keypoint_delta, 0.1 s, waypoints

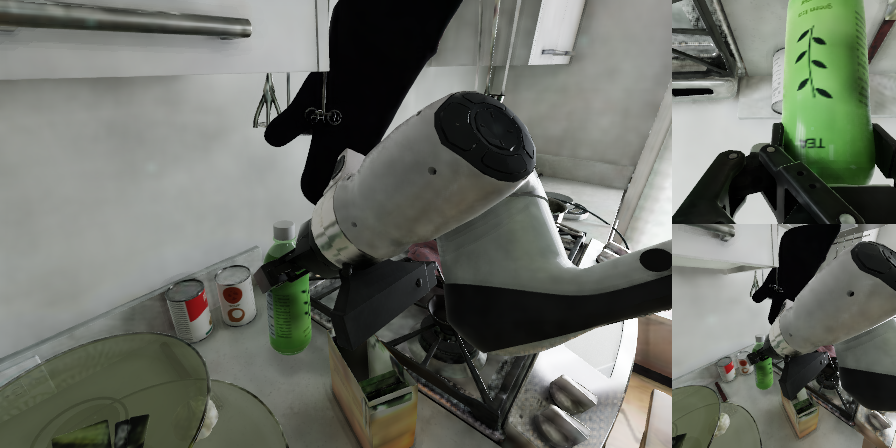R -74 268 398, -50 66 56, -74 1 -67, 63. Camera 503, -1 43 90, 100 1 0

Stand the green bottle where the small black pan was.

R500537532475497479531495536
